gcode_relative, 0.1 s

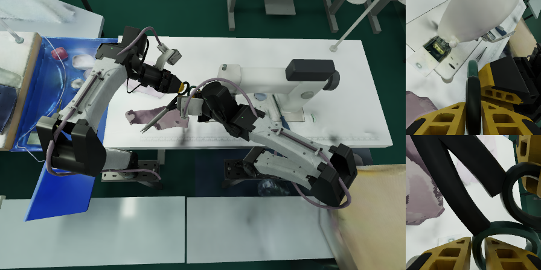R 218 -8 174, 60 52 -60, 74 -9 67, 10. L 239 38 222, 1 -80 -60, -62 -47 62, 11. Camera -129 -1 840, 31 -5 -95, -2 -100 5

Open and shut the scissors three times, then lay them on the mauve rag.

T1 G91 G1 X1.3 Y-0.6 Z0.9 A0.0 B0.0 C0.0 S0.0
T2 G91 G1 X0.8 Y-0.3 Z0.8 A0.1 B-0.1 C-0.2 S0.0
